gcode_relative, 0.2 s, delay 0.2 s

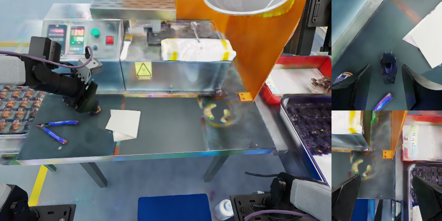R 275 -352 309, 84 1 -55, 2 -100 2, 87. L 343 207 45, 39 -51 -76, -78 -63 3, 50. Camera -78 -4 551, 60 -6 -80, -6 -100 3

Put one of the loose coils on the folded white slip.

T2 G91 G1 X0.1 Y0.0 Z-1.7 A0.0 B-0.1 C0.0 S51.0
